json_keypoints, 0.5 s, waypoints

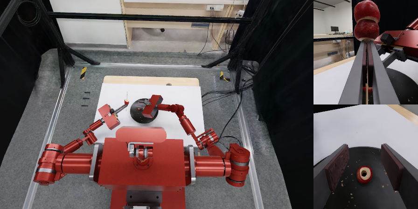R 500 80 72, 36 78 -51, 91 -42 0, 40. L 448 159 147, 57 -80 17, -82 -58 1, 1. Camera -157 -42 1257, 49 -1 -87, 2 -100 2
{"right": {"points": [456.9, -13.6, 133.2, 473.0, 92.6, 71.8, 527.8, 67.3, 72.0]}, "left": {"points": [379.4, 255.5, 126.9, 439.3, 153.0, 147.2, 456.2, 165.0, 147.1]}}

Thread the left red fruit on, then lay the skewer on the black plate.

{"right": {"points": [451.2, -18.7, 92.2, 467.6, 88.2, 32.0, 522.9, 62.6, 32.5]}, "left": {"points": [379.1, 256.6, 126.4, 439.1, 154.1, 146.4, 455.4, 165.6, 146.3]}}
